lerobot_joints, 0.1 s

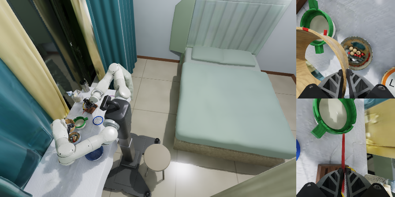R joints 35 -28 -53 -132 46 49 -1, 419 -193 178, 60 7 -80, 80 -9 59, 4. L joints -29 -43 34 -102 -14 -4 -56, 456 120 216, 19 -24 -95, -58 75 -31, 3. Camera -374 658 1519, 10 -62 -78, -99 -16 0
{"right_j1.pos": 35.3, "right_j2.pos": -28.3, "right_j3.pos": -52.9, "right_j4.pos": -131.6, "right_j5.pos": 46.1, "right_j6.pos": 49.3, "right_j7.pos": -1.1, "right_grip.pos": 4, "left_j1.pos": -28.5, "left_j2.pos": -43.5, "left_j3.pos": 33.8, "left_j4.pos": -102.4, "left_j5.pos": -14.2, "left_j6.pos": -3.8, "left_j7.pos": -55.5, "left_grip.pos": 4}

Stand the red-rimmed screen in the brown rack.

{"right_j1.pos": 40.3, "right_j2.pos": -30.2, "right_j3.pos": -55.5, "right_j4.pos": -128.6, "right_j5.pos": 48.5, "right_j6.pos": 47.9, "right_j7.pos": 4.0, "right_grip.pos": 0, "left_j1.pos": -28.5, "left_j2.pos": -43.5, "left_j3.pos": 33.8, "left_j4.pos": -102.4, "left_j5.pos": -14.2, "left_j6.pos": -3.8, "left_j7.pos": -55.5, "left_grip.pos": 0}
